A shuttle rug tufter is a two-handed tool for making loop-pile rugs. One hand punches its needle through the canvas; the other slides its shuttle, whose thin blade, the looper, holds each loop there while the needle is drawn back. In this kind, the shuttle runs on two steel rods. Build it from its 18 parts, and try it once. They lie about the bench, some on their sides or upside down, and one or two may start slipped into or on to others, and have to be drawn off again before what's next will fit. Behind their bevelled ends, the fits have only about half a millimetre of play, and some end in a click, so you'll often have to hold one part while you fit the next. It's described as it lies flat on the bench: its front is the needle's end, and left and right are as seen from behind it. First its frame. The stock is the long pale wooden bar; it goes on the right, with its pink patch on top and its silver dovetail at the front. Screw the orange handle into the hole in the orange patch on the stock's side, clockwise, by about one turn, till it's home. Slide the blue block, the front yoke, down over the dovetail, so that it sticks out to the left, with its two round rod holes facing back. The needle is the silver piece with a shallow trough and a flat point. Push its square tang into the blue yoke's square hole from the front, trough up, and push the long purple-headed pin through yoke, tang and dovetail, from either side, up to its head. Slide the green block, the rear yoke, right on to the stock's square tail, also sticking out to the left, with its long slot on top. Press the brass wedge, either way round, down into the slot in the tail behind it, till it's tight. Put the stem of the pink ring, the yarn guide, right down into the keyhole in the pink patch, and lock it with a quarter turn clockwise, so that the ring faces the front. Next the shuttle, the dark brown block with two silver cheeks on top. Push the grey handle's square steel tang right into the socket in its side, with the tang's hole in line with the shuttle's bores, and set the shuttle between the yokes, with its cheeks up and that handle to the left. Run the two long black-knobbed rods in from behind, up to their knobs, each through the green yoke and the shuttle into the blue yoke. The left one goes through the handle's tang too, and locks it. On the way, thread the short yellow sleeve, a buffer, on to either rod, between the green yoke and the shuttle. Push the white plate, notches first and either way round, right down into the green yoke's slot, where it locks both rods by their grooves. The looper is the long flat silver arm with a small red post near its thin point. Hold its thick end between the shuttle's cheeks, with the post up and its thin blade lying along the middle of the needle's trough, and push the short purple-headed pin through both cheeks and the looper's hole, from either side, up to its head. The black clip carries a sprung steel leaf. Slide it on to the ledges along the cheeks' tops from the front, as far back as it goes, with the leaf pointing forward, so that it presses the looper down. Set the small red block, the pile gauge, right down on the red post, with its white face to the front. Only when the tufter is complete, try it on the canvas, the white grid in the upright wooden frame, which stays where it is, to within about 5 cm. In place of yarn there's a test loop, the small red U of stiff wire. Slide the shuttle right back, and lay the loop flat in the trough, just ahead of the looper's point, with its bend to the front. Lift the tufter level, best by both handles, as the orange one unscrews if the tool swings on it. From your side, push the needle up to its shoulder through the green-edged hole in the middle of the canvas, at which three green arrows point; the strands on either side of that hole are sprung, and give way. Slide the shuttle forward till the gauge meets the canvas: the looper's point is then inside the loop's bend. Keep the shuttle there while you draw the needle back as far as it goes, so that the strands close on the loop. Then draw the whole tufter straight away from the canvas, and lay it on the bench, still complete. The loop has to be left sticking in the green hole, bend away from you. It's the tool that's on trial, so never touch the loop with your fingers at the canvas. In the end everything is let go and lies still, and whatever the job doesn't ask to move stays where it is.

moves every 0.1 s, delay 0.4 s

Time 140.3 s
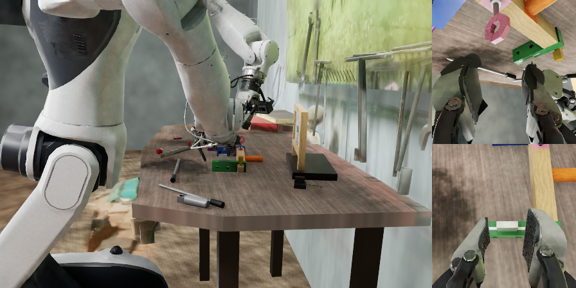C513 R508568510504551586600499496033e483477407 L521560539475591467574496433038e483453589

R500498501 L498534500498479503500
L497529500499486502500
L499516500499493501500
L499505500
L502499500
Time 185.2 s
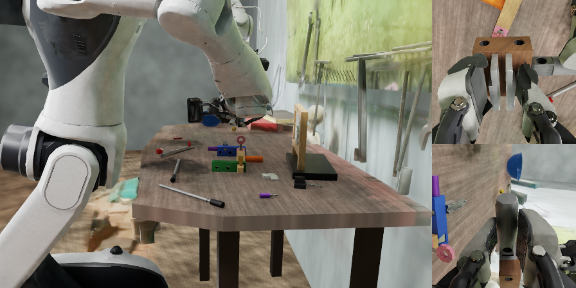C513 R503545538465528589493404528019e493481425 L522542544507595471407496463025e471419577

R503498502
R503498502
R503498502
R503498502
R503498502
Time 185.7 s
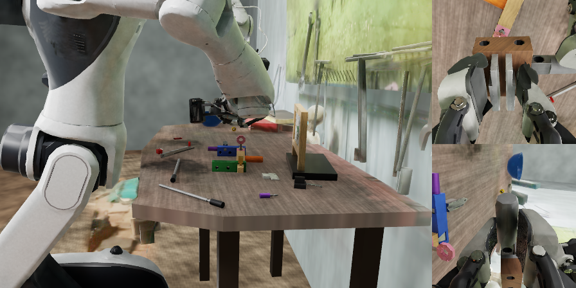C513 R504545538465529589493404528019e493481426 L523542544508595471407496463025e471419577

R502499501
R502499501 L499500498
R502499501 L499501498
R502499501 L499501498
L498501498
L498501498
L498501498
R499499500 L498501498
R497499499 L498501498
R495499499500499499490 L498501498
R494500498
R494499499 L502500502
R494499499 L502500502
R495499499 L502500502
R495500499 L502500502
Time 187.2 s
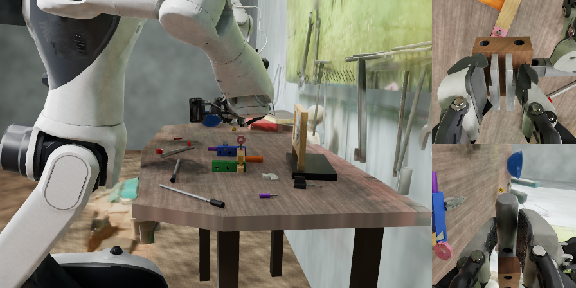C513 R504545538466529589492404528019e493481426 L522542543507595470407495464025e471419577

R495500499 L502500502
R495499499 L501500501
R496499499
R499501499
R499502499
R499502499
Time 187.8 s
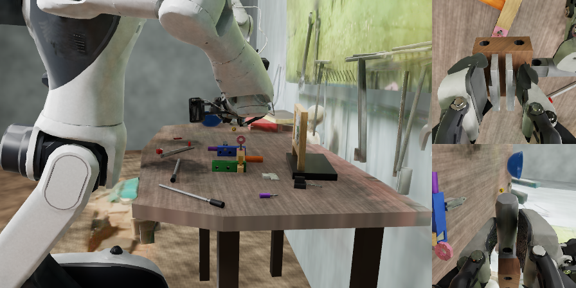C513 R503545538465529589492404528019e493481425 L522542544507595470407496463025e471419577

R500502499
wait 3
R500501499
hold
R501501500501501500490
R502501501
R504500501
R505499502
R505498504
R505498504
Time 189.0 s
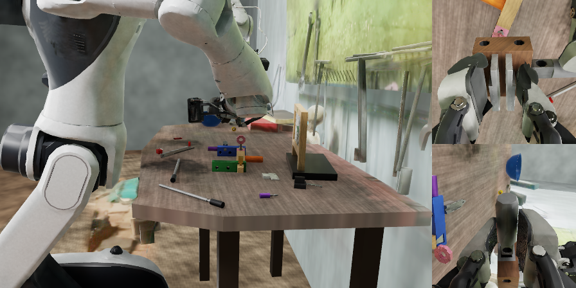C513 R502545538465528589492404527019e493481425 L522542544507595471407496463025e471419577

R505498503
R504498503
R504497503
R504497502
R504497502
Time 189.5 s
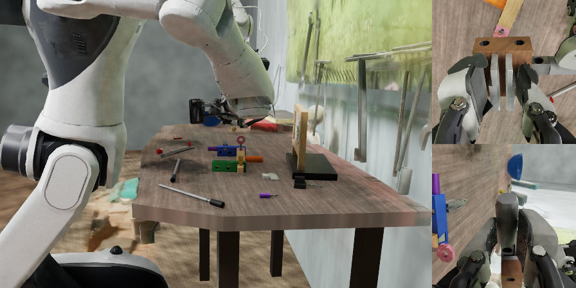C513 R503546538464528589492404528019e493481426 L522542544508595471407496463025e471419577

R504497502
R504497502
R504498502
R503498502
R503498502
R503498502
R503498501
R503497501
R503497501
R503498502
R503498501
R500498500
R497498499
R497499499
R497499498
R496499497
R496499498
R495500499 L503500502
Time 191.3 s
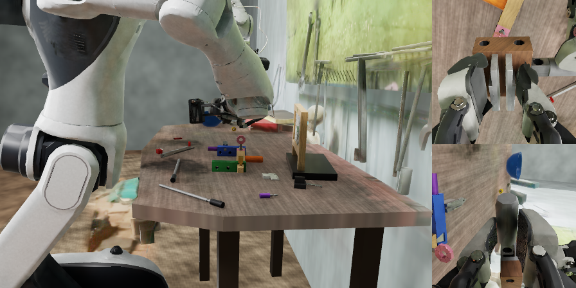C513 R503545539465528590493404527019e493481426 L522542544508595471407496463025e471419577

R495500499 L503500503
R495500499 L502500502
R495500499 L502500502
R496500499 L502500502
hold
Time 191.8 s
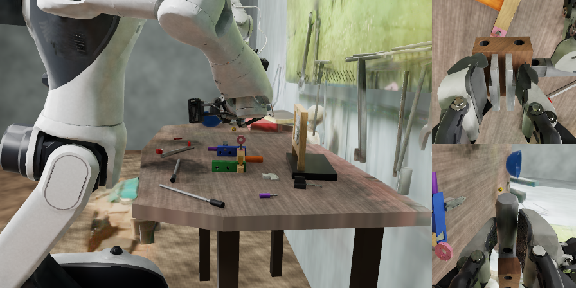C513 R503545538467528590492404527019e493481425 L522542543507595470407495464025e471419577

hold
hold
hold
hold
R501500500
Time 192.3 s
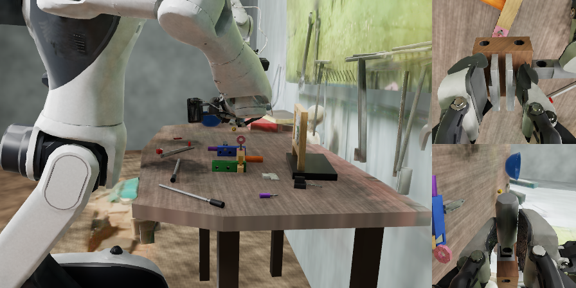C513 R502545538465528590492404527019e493481425 L522542544507595471407496463025e471419577

hold
R503499501
R504499502
R505499502
R505499503
R504499503
R504499503
R503499502
R503499502
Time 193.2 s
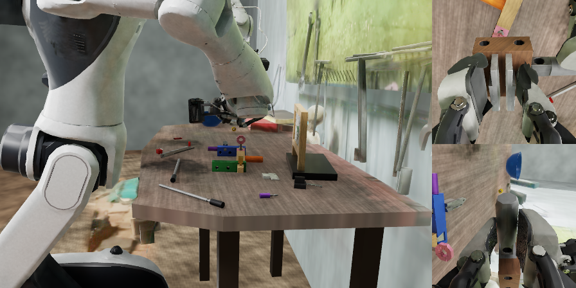C513 R503545538465528589492404527019e493481425 L522542544507595471407496463025e471419577

R503499502
R502499502
R502499501
R502499501
R502499501
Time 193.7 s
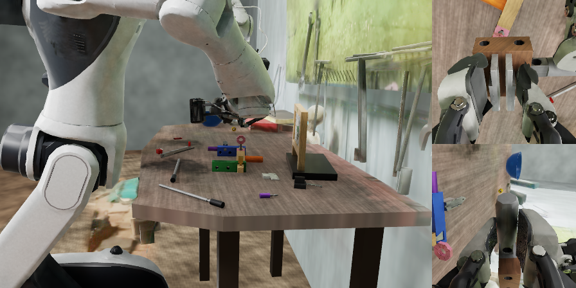C513 R504545538465528589492404527019e493481426 L522542544508595471407496463025e471419577

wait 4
R503500502
R505500503
R506500503
R506500503
R507500503
R505500502
R505500502
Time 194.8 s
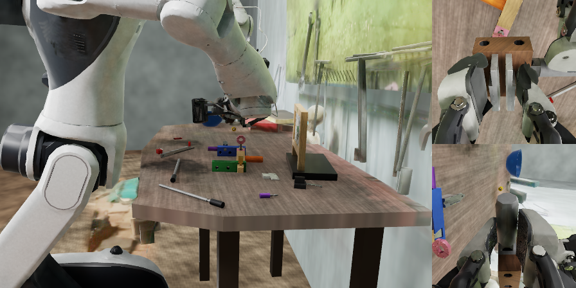C513 R506545539465528590492404527019e494482427 L522542544507595471407496463025e471419577

R505500503501499500490
R504500502
R503500501
R503499500 L499500498
R503499500 L499500498
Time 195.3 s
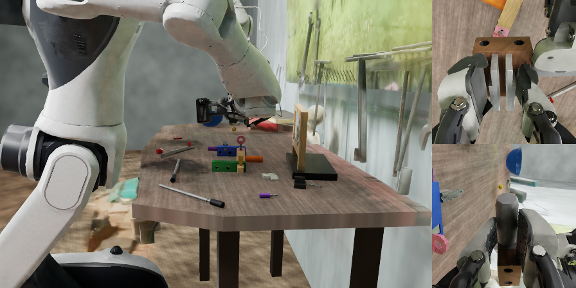C513 R508545540465528589492404527019e494482429 L522542544508595471407496463025e471419577

R503500500 L499500498
R502500500 L499500498
R502500500 L498500498
R502500500 L498500498
R502500500 L498500498
R502500500 L498500498
L498500498
L498500498
L498500498
L498500498
R501500500500500500514 L498500498
R500500500500500500510 L498500498
R500500500500500500508 L498500499
hold
R500495484
R501491467
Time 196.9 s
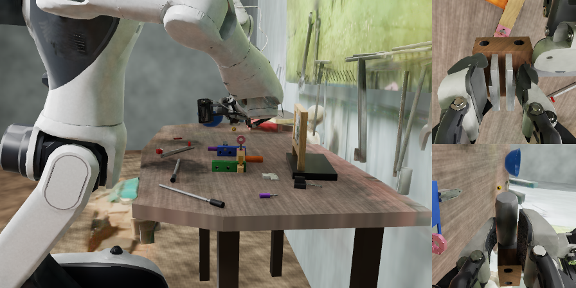C513 R509545541464527589492404526023e495483430 L523542544508595471407497463025e471419577

R495498463493503510500
R482508470485505521500 L505500502
R475510473482506527500 L504500502
R476509472482507528500 L503500502
R476511469480509529500 L501500501
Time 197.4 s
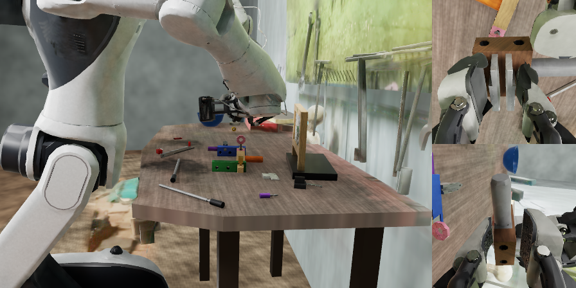C513 R510543533465527590495404527027e493481425 L521542543506595470407495464025e471419577

R475512468479511531500 L501499501
R475512466478513532500
R475512466476514533500
R477512466476516533500 L487498497502503501490
R479511466476517532500 L474496495504506502490
